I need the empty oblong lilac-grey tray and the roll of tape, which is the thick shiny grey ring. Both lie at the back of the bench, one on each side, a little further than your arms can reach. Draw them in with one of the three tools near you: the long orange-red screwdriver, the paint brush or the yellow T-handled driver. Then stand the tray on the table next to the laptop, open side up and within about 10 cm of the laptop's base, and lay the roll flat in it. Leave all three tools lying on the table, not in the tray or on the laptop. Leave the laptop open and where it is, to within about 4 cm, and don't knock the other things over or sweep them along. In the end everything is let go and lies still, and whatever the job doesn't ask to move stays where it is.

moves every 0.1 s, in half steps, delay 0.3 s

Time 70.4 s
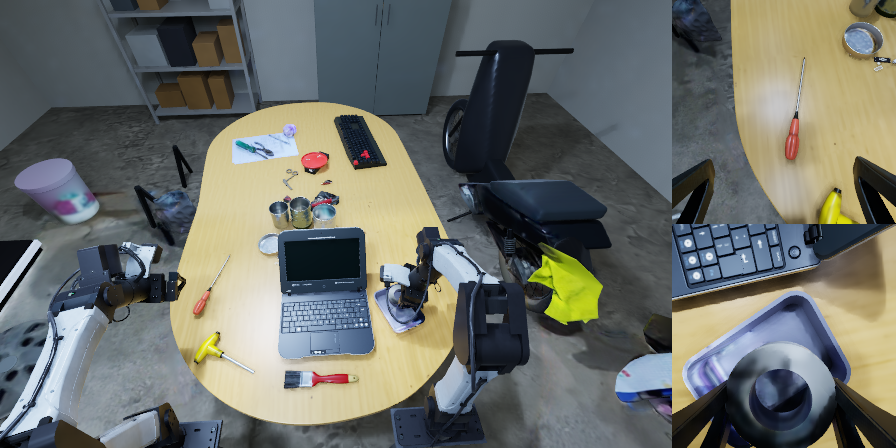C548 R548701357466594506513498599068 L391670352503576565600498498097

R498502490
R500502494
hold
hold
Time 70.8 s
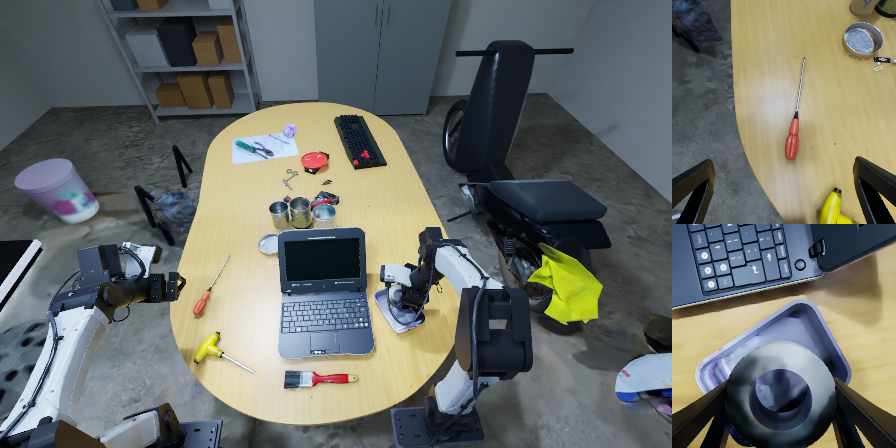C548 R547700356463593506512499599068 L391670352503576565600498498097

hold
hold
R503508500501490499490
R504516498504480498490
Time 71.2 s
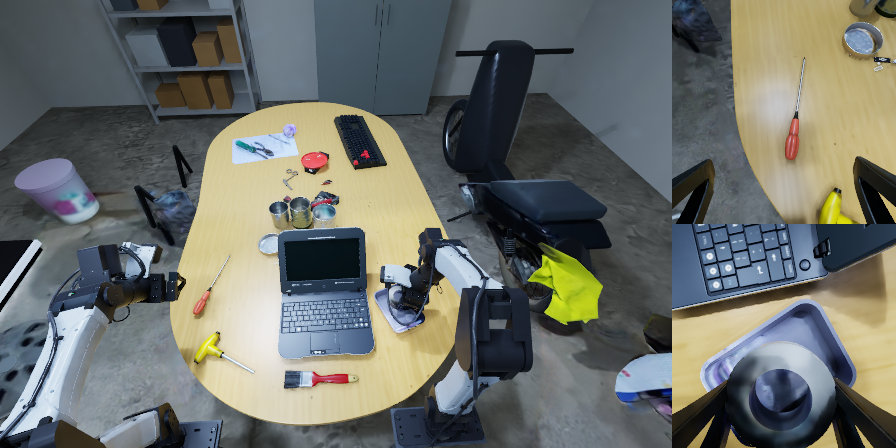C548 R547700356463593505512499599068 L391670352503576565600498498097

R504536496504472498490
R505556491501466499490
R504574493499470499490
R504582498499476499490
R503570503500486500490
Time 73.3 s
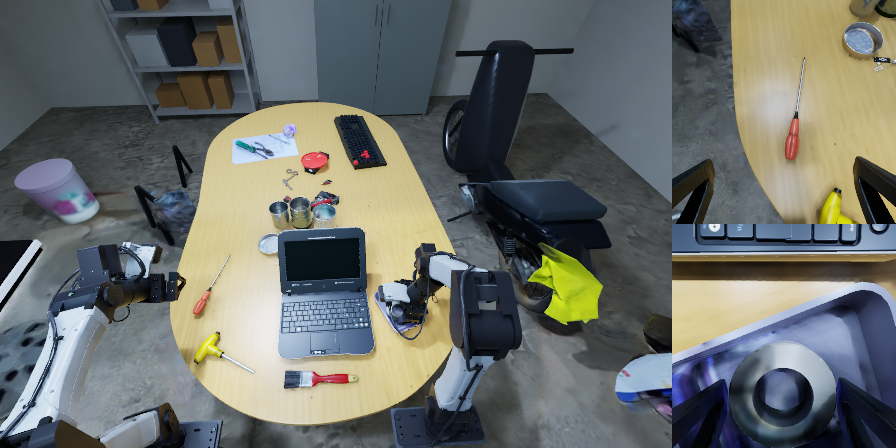C548 R547716353463593497491500600078 L391670352503576565600498498097

R508372470507538493521
R514366443511558491512
R519374423514576491500
R522400404514584494500
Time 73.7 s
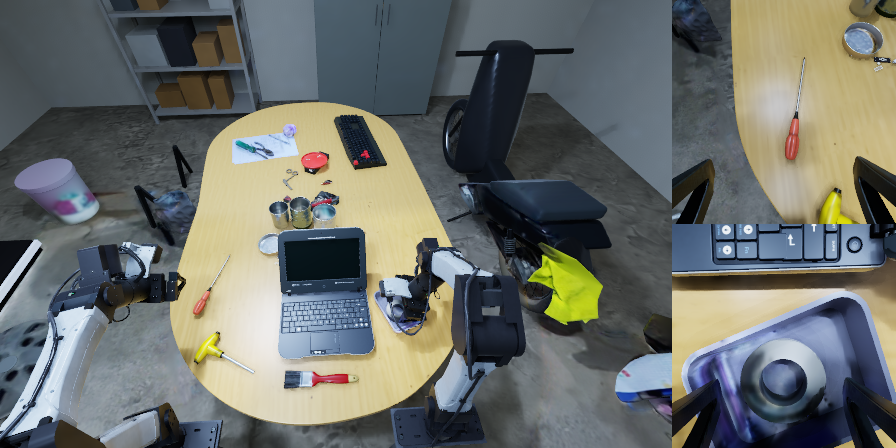C548 R547705352464593501498498600098 L391670352503576565600498498097

R525422398515588498500
R524442414517580502500
R522456428517572505500
R519472452513556506500
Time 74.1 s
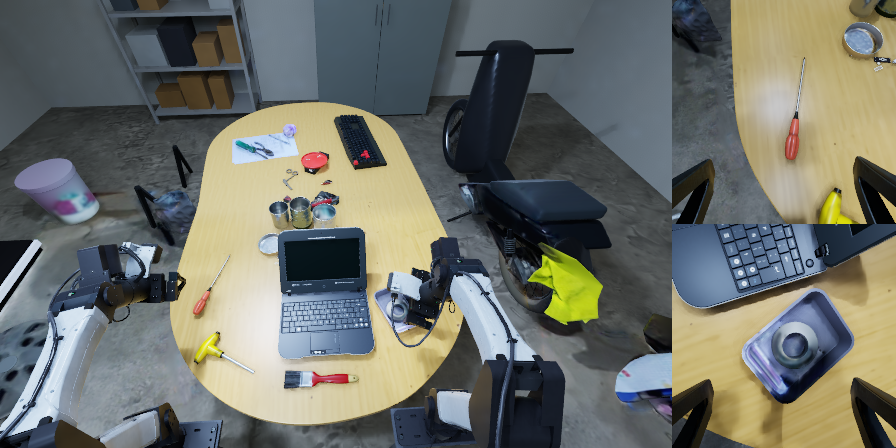C548 R550684340471592527533483593098 L391670352503576565600498498097

R517482469510542507500
R513492485506528503500
R510498492503518500500
R507500498504510498500
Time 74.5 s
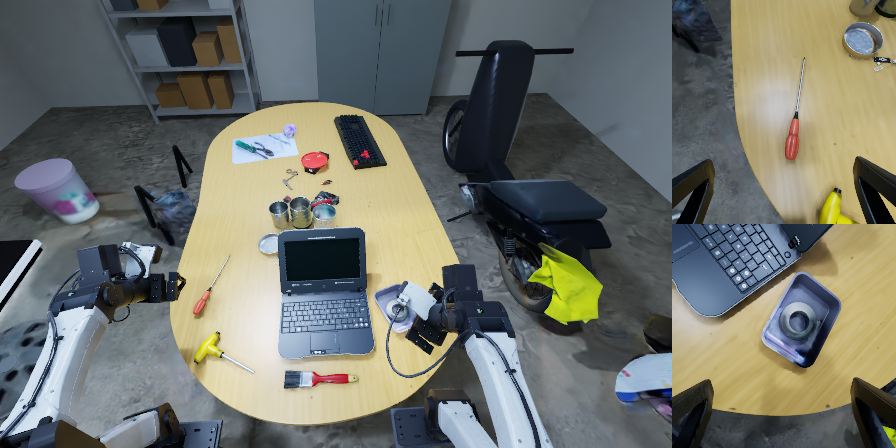C548 R552677330477587544558476578098 L391670352503576565600498498097

R506498500504506498500
R506498503506506497500
R506496503506504497500
R504498504506504497500
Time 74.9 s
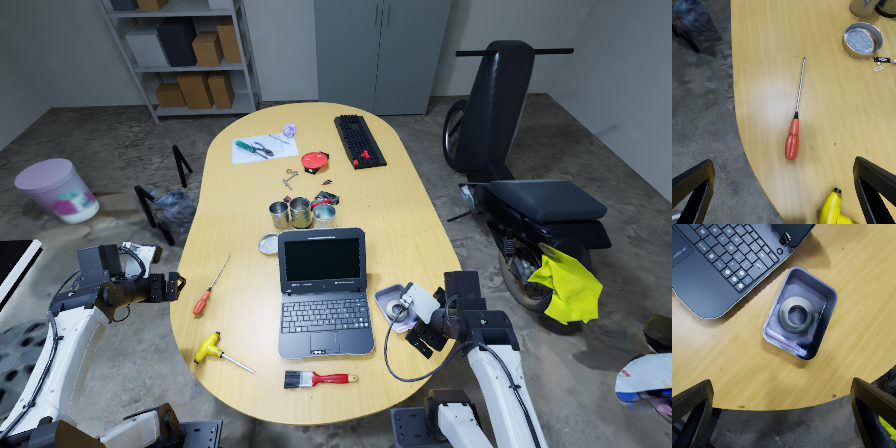C548 R552677329479587544562477575098 L391670352503576565600498498097

R503496506
R500496506
R500496506
R499498504
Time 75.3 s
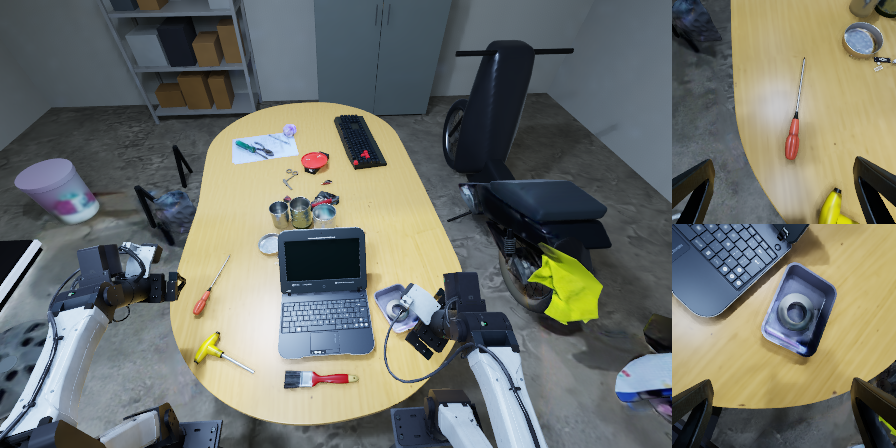C548 R553677328481587545564476573098 L391670352503576565600498498097

hold
hold
hold
hold
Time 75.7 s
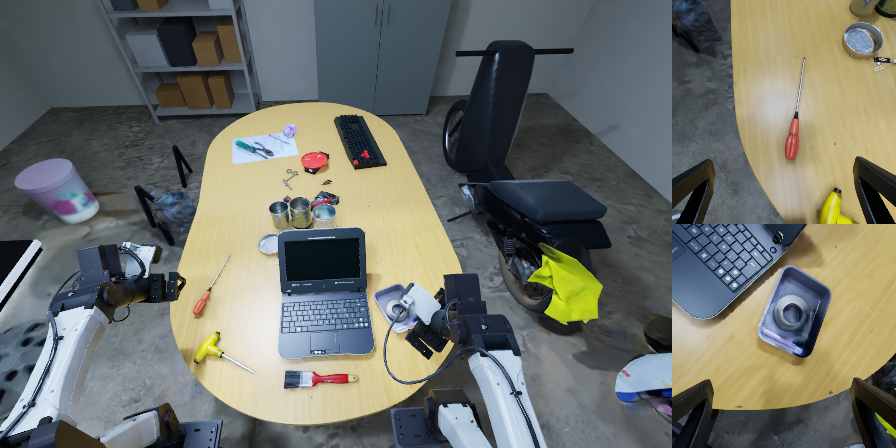C548 R553677329481586547564474572098 L391670352503576565600498498097

hold
hold
hold
hold
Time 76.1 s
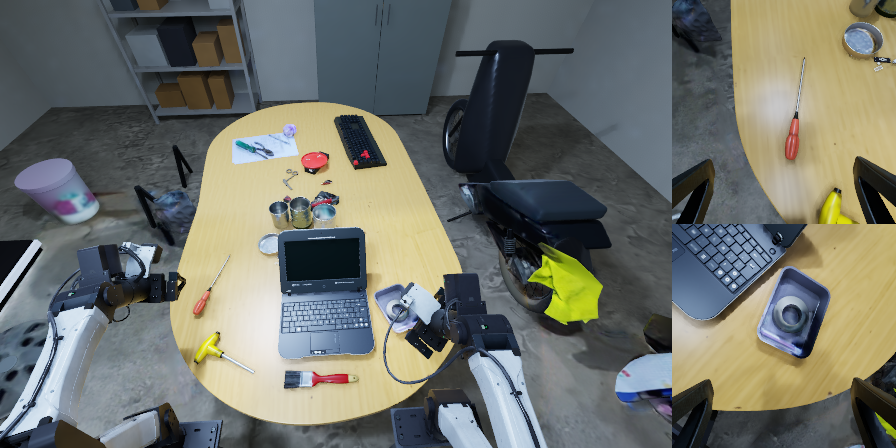C548 R553677329481586548564474572098 L391670352503576565600498498097

hold
hold
hold
hold
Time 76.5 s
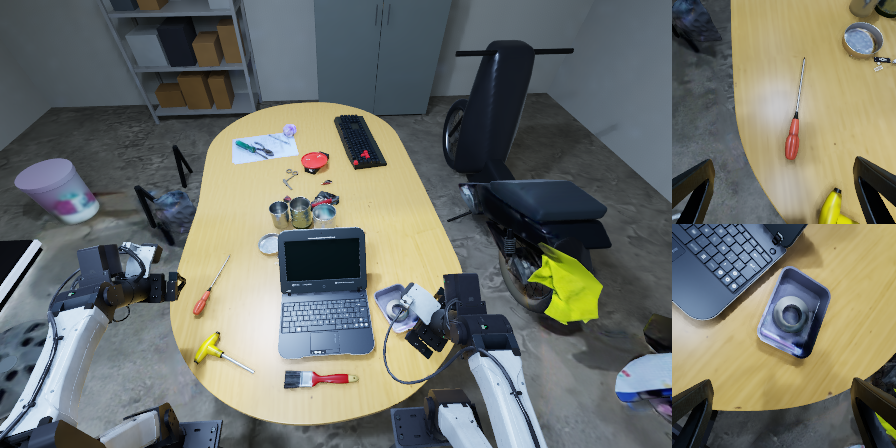C548 R553677329481586548564474573098 L391670352503576565600498498097

hold
hold
hold
hold
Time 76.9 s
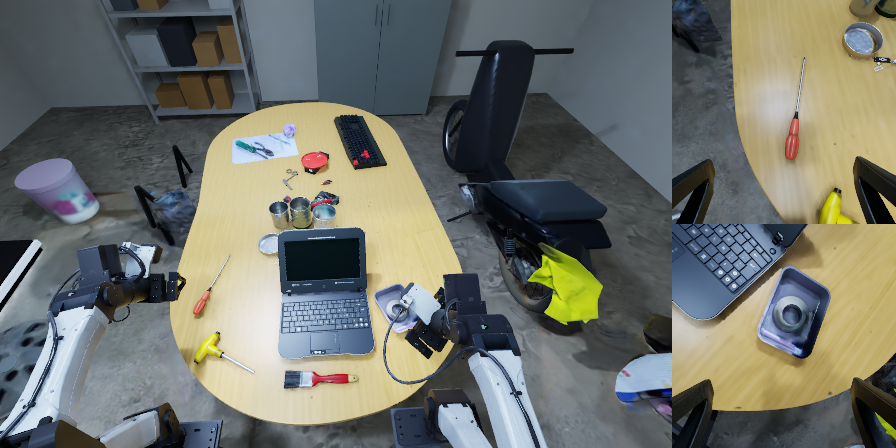C548 R553677329481586548564474573098 L391670352503576565600498498097

done
